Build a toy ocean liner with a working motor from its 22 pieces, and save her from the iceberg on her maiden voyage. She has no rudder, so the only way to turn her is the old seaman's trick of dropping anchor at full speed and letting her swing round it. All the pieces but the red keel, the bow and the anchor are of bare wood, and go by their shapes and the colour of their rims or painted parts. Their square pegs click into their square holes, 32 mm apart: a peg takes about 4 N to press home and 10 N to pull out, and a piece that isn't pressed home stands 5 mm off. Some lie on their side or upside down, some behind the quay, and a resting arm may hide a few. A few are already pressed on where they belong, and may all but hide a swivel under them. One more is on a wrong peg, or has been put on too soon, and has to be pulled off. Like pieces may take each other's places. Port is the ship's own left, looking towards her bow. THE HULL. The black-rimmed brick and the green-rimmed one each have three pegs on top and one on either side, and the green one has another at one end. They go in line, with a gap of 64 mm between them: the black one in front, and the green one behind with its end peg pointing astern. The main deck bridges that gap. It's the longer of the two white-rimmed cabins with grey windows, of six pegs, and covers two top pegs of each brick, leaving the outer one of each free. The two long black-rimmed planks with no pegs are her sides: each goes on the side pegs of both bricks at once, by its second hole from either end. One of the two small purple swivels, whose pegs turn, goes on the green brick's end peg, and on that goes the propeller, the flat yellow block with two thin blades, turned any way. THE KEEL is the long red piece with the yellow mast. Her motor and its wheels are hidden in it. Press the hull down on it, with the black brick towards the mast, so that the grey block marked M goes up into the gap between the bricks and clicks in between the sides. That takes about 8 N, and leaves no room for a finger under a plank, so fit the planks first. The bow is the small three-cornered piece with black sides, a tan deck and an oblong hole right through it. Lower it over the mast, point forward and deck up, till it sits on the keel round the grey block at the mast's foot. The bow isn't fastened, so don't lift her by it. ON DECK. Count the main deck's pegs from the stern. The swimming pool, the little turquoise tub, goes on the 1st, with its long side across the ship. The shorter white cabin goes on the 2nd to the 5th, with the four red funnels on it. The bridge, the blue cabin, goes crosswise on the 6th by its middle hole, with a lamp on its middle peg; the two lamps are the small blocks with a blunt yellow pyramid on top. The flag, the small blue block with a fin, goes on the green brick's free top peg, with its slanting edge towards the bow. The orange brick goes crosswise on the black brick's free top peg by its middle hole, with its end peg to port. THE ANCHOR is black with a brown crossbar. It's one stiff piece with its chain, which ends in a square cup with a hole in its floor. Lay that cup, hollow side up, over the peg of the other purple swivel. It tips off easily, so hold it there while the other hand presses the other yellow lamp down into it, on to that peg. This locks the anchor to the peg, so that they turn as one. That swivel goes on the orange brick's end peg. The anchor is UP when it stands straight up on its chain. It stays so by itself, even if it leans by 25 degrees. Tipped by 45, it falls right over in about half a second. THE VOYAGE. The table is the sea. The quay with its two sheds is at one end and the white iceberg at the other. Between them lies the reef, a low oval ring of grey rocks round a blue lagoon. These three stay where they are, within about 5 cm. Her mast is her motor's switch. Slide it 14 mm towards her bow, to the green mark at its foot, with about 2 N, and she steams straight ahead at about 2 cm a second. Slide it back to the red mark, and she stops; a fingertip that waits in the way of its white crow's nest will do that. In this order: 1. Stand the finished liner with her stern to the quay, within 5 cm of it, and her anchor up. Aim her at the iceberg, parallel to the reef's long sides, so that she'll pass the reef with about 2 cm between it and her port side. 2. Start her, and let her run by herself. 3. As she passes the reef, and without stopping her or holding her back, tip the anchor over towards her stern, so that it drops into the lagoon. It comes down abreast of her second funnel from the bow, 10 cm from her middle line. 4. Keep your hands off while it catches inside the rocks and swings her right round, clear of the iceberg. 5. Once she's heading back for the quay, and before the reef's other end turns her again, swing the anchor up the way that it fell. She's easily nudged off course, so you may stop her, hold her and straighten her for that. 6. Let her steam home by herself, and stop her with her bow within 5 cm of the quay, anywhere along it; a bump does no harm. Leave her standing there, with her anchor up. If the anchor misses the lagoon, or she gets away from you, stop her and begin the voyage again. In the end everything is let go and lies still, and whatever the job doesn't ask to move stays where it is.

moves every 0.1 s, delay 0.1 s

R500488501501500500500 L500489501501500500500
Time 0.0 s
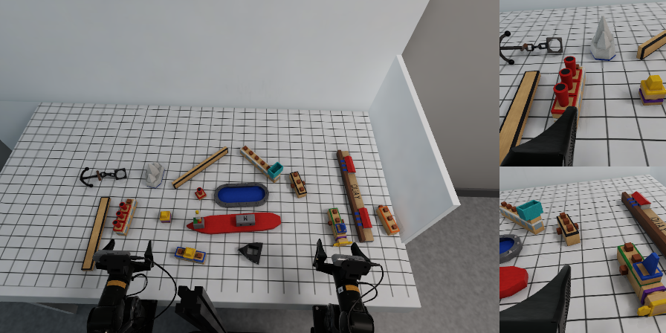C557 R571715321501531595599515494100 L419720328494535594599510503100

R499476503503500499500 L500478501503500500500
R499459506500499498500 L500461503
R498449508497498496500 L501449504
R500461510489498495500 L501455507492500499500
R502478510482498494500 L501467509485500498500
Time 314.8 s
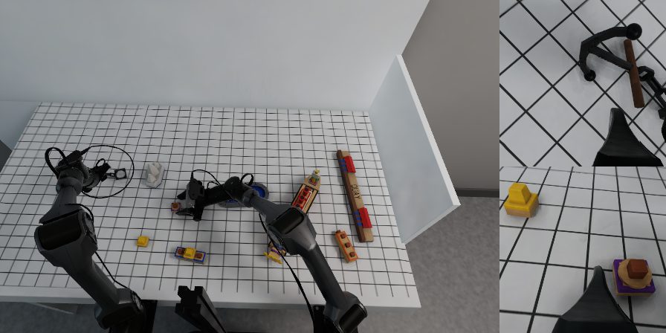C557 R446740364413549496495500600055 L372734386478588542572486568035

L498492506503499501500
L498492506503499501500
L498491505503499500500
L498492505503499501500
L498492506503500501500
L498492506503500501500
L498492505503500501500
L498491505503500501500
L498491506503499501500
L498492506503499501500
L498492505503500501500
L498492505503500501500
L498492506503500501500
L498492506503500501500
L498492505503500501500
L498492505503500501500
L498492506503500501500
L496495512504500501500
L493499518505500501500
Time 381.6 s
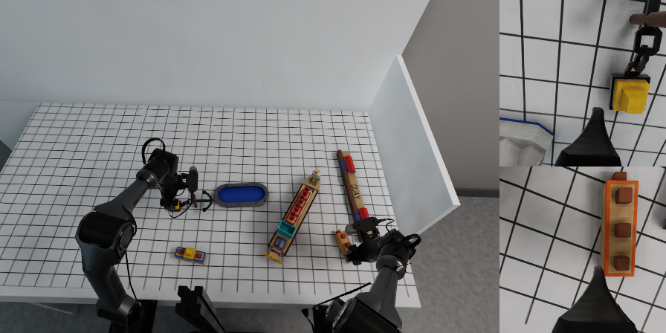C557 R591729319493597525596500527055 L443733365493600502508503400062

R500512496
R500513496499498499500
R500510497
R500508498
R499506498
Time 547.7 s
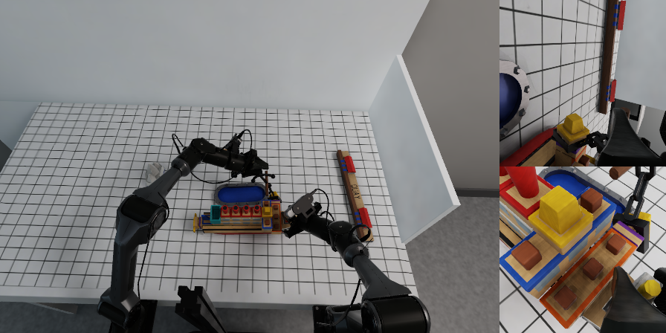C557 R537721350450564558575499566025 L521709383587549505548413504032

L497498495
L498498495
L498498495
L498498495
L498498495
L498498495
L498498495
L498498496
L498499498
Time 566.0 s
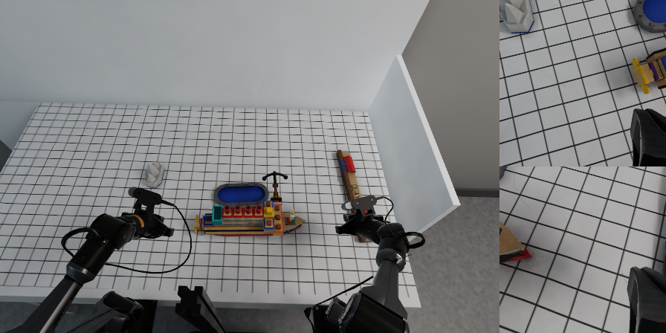C557 R583718343480578560596504527000 L445704337517585550595499469000

R482480492500489489500
R476482493500486488500
R476483493500485486500
R477483493501485486500
R479482492503485485500
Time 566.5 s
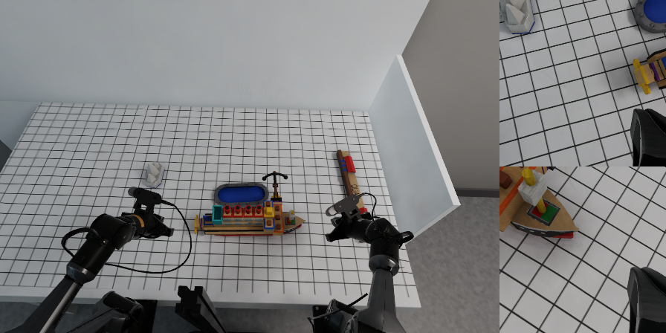C557 R568713336475585546585497553000 L445704337516585550595500469000

R480480493505485485500
R483478495508485484500
R484477496509486485500
R492480502510492490500
R492478503511493491500
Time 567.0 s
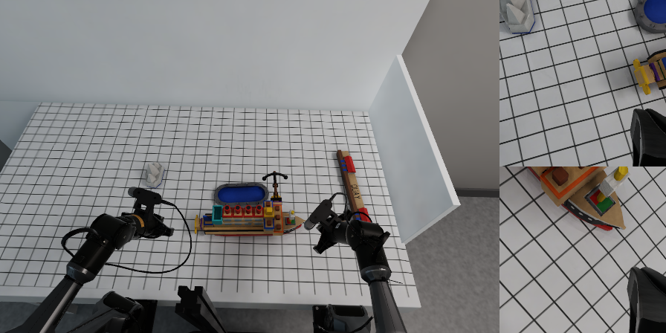C557 R558709330479590539565483574000 L445704337516585550595500469000

R489476503513491490500
R487475504515490491500
R489476507516491492500
R492480511514494496500
R493484514513496498500
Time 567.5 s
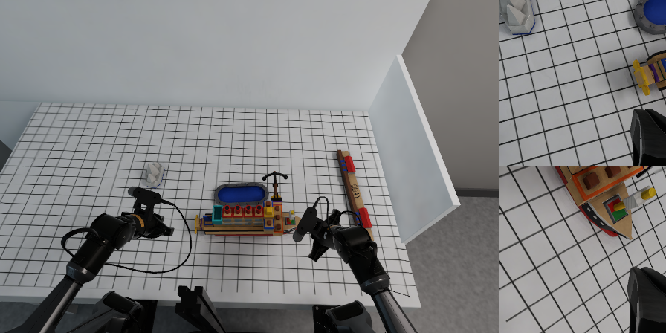C557 R553706327484589542550471581000 L445704337516585550595500469000

R496485515512499501500
R497485516511501502500
R498486515510502503500
R499487514509502503500
R499487513509502503500
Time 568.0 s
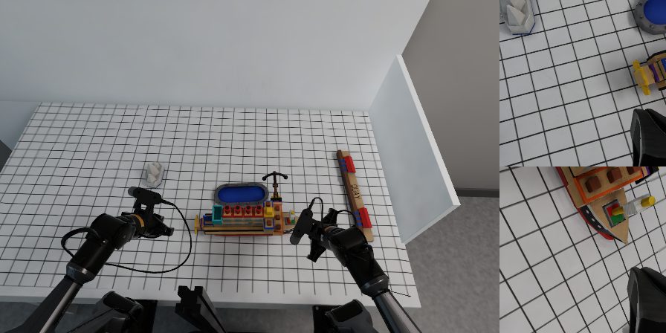C557 R552705328486589544546467582000 L445704337516585550595500469000

R499487513509502503500
R499487513509502504500
R499487513509502504500
R498487513509502504500
R499487513508502503500
R498487513508501503500
R498487513508501504500
R498487512508501503500
R495494520511502500500
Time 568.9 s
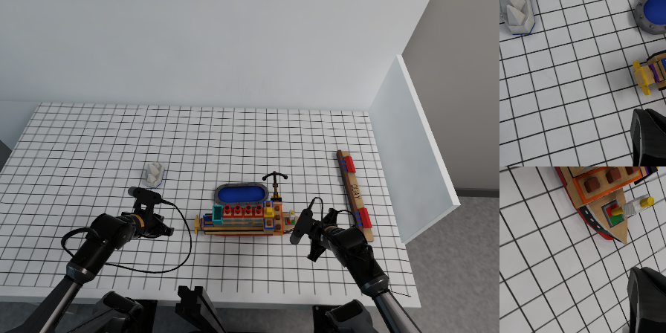C557 R552705328486588544546466582000 L445704337516585550595500469000

R492500527513502497500
R483505534516500497500
R476506535517497497500
R473504532517496499500
R478498525514497502500
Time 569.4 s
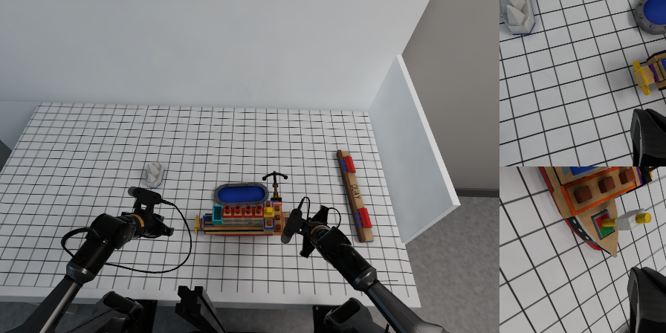C557 R547711335493584553540453579000 L445704337516585550595500469000

R479497520511496504500
R479497517510496505500
R479498515509495505500
R480497513508495505500
R481496512507496505500
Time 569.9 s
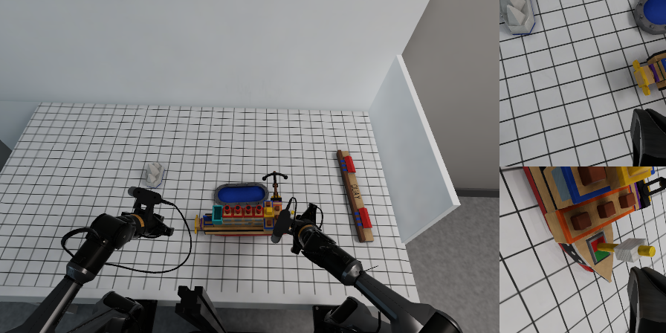C557 R542713339492580559535447577000 L445704337516585550595500469000

R484495511506497505500
R485496511506497506500
R486497511505497506500
R485498510505497506500
R486497510505497506500
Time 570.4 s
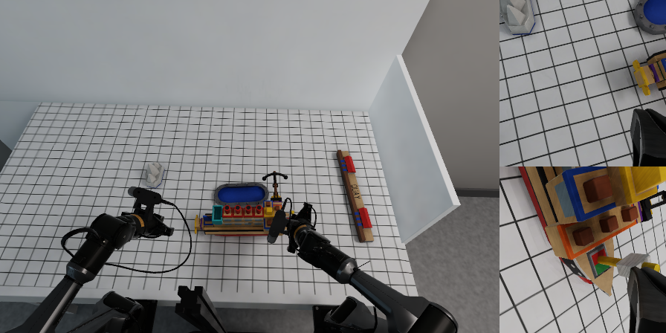C557 R540715340491579561534445576000 L445704337516585550595500469000

R488495509505497506500
R489494508504497505500
R490493507504498505500
R490493506503498505500
R491492507504498505500
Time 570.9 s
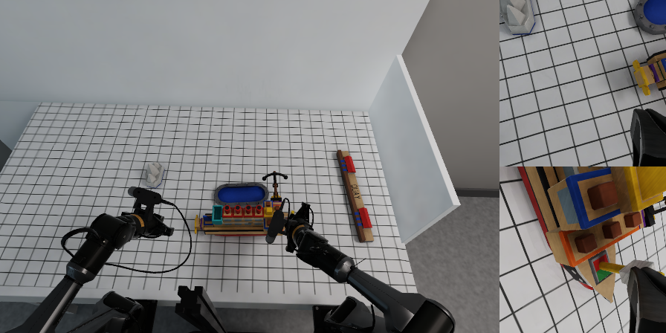C557 R539716341490578561533444576000 L445704337516585550595500469000

R491492507504498505500
R491492507504498505500
R491492506503498506500
R491492506503499506500
R491492506504498505500
R490492506504498505500
R491492507504498505500
R492492507503499505500
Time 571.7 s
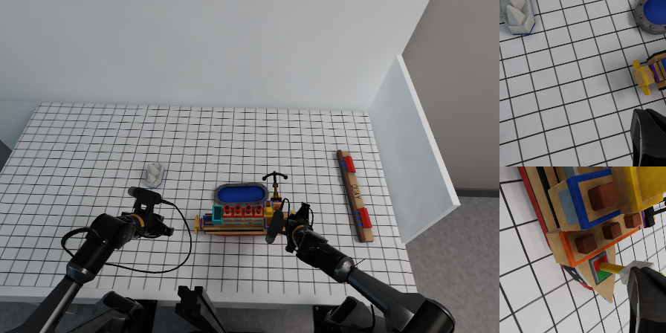C557 R539716341490578561533444576000 L445704337516585550595500469000

R492492507503499506500
R487494512504498507500
R482496517505498508500
R481498520506498509500
R482497521506498509500
R485498519506498508500
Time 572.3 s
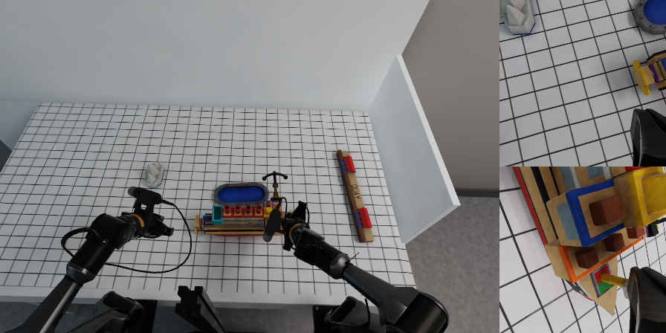C557 R536718344488577562533444576000 L445704337516585550595500469000

R487500517504498507500
R491498514504498507500
R494497510503498506500
R497494508503498506500
R499494507503498506500
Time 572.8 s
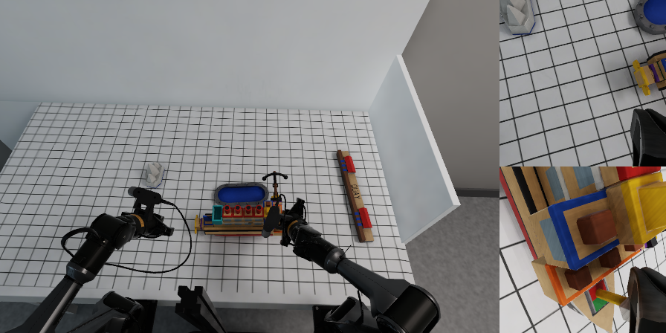C557 R536720347487576563535444575000 L445704337516585550595500469000

R500493506503498505500
R504494505503499505500
R508494504502500505500
R511494504502500504500
R511493504503500504500
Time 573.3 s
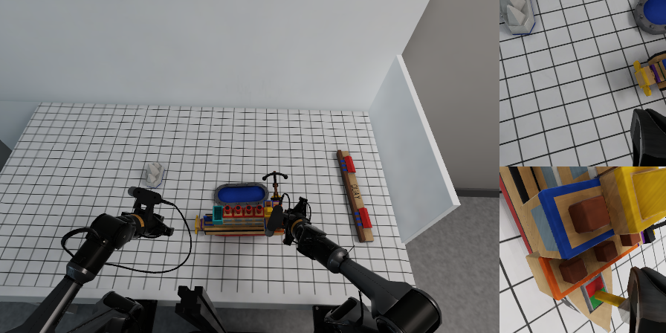C557 R539720348486576563534444576000 L445704337516585550595500469000

R508492505503499505500
R508485499503499505500
R507478492503499504500
R507471487504500504500
R507467487504500504500
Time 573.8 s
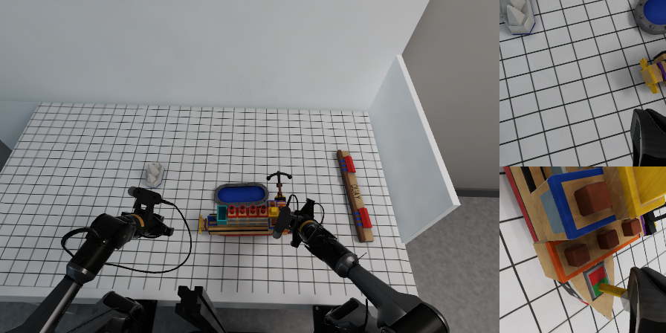C557 R543717344485577562534445577000 L445704337516585550595500469000

R507465487505500504500
R507464488505499504500
R509464490505501505500
R511465492505502505500
R519475497501509507500
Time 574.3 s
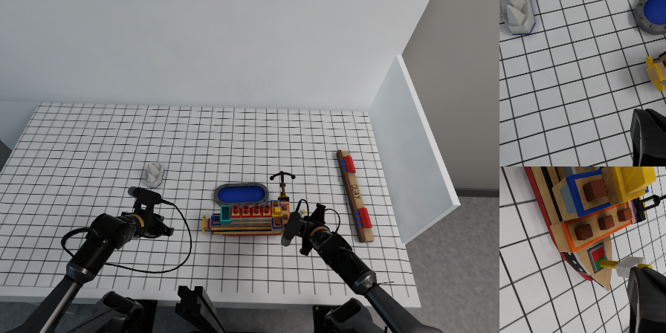C557 R548709336485579560534447578000 L445704337516585550595500469000

R526484502498514508500
R529492506495518510500
R529495508495519511500
R528496510496520512500
R527497511497520513500
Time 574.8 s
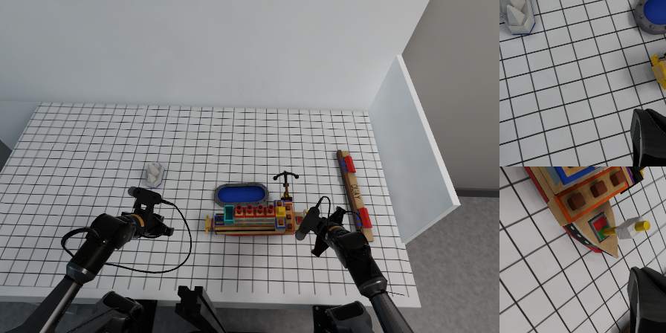C557 R560709333490585552557462573000 L445704337516585550595500469000

R527497514498520514500
R527496516500520514500
R527494518502520515500
R529493520504521515500
R531493522507521515500
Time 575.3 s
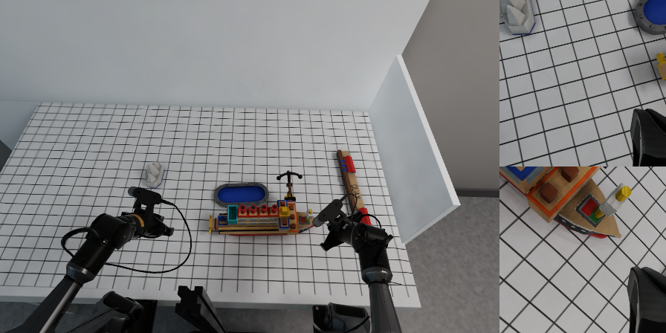C557 R569712334485587547580483557000 L445704337516585550595500469000

R534493524508522514500
R537494526510522513500
R540496527511522512500
R538502526511519508500
R534507524510517504500
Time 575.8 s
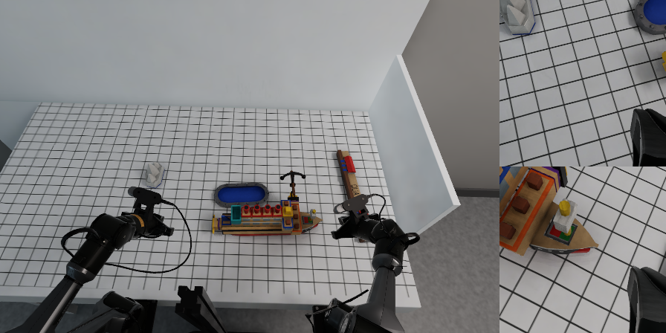C557 R579714340478581555594501535000 L445704337516585550595500469000

R531509520508514501500
R525509517506511499500
R521508515505509497500
R518506513504508496500
R517504512504507495500
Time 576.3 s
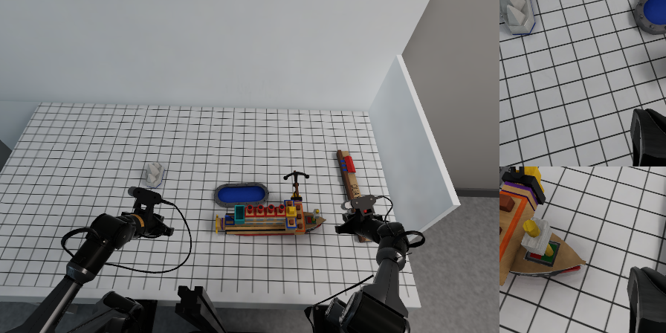C557 R583720345480578560596505527000 L445704337516585550595500469000

R515503511504506495500
R515503511504506495500
R514503511503505495500
R515502511503505496500
R515500509503506496500
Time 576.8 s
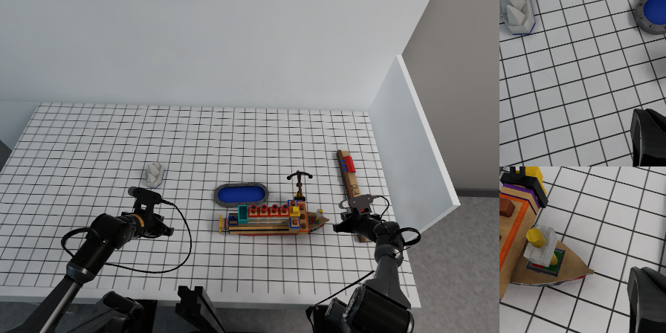C557 R582723347480578560596505527000 L445704337516585550595500469000

R516498508504506495500
R516496507504506495500
R516496506503506495500
R516496506503505496500
R516496506503506496500
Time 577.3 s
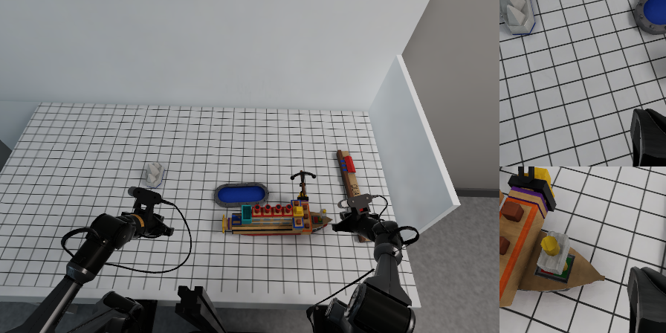C557 R582723347480577560596504527000 L445704337516585550595500469000

R517496506503505495500
R516496506503505496500
R516496506503506496500
R516495506503505495500
R516495506504505495500
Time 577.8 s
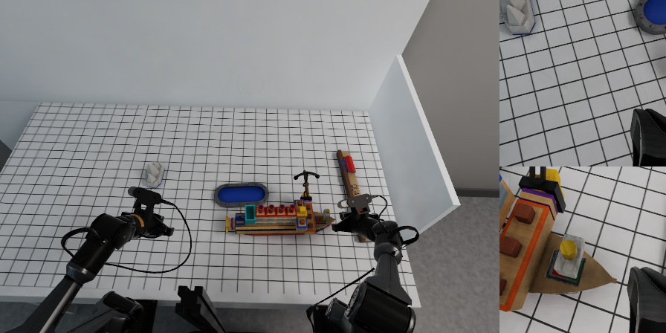C557 R582723347480578560596505527000 L445704337516585550595500469000

R516495506504506496500
R517495506503506495500
R516495505503506495500
R517495505503506495500
R517495505503506495500
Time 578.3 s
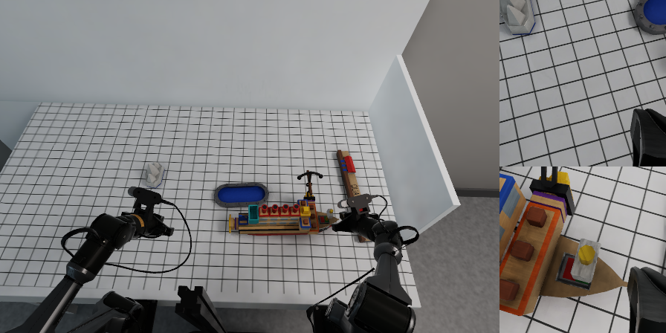C557 R582723347480577560596505527000 L445704337516585550595500469000

R517495505504505495500
R517495505504505495500
R516495505503505495500
R516495505503506496500
R516495505503506496500
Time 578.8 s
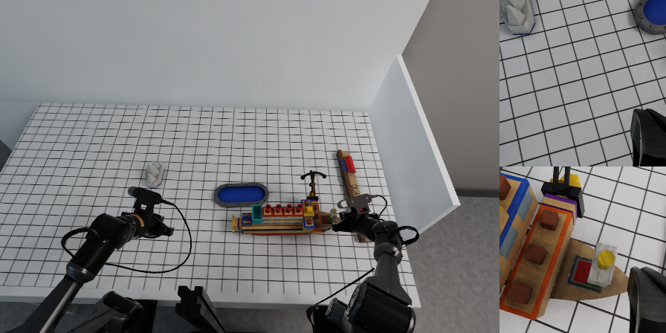C557 R582723347480577560596504527000 L445704337516585550595500469000

R516495505503506496500
R516495505503506496500
R516495505503506496500
R516495505503506496500
R516495505503506496500
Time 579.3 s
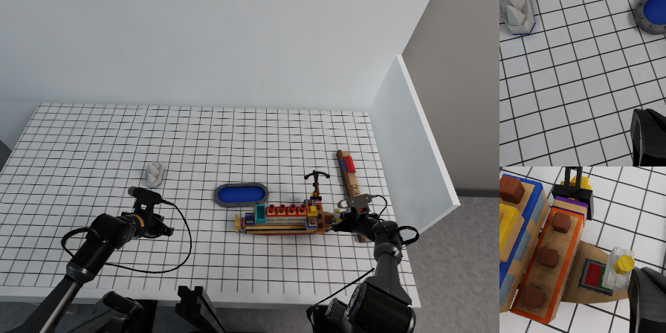C557 R582723348480577560596504527000 L445704337516585550595500469000

R515495505503505496500
R511496504502503497500
R506497503502502498500
R504497502
R504497502
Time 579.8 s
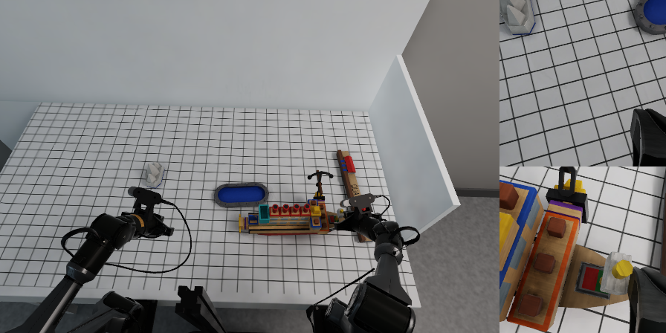C557 R585723348484577562597501523000 L445704337516585550595500469000

R503497502
R503497501
R502497501
R502497501
R502497501
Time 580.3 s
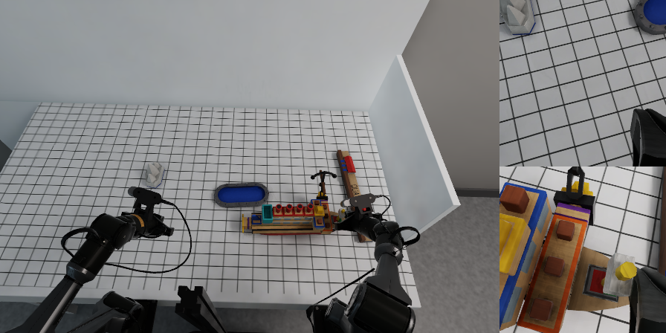C557 R586723348485577562597501523000 L445704337516585550595500469000

R502497502
R502497502
R502497501
R502497502
R502497502
R502497501
R502497502
R502497502
R502497501
R502497501
R502497501
R502497502
R502497502
R500497501
R499497501
R497497501
R496498501
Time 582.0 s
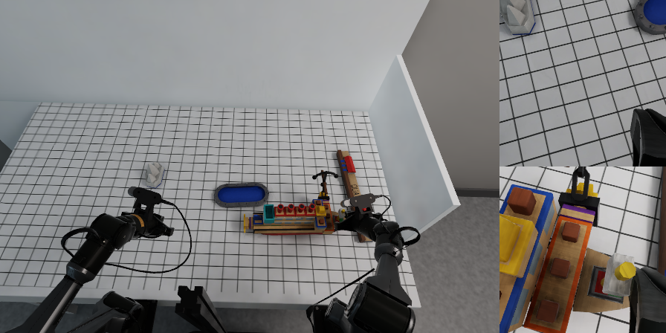C557 R586723348485577562598501522000 L445704337516585550595500469000

R497498501
hold
R503493494
R507487489
R507481483
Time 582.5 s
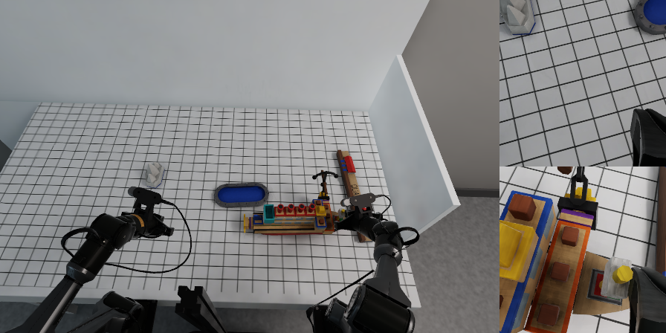C557 R587721348487576563598500521000 L445704337516585550595500469000

R504477481
R489479483498492497500
R476482486496486495500
R466487486495482493500
R460489486494479491500
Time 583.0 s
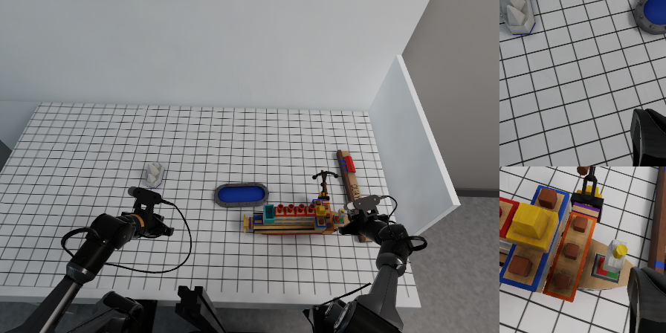C557 R582713342483579560595497532000 L445704337516585550595500469000

R461491485495479490500
R463490484495479489500
R466489484497480487500
R468488484498480486500
R472487484501481486500
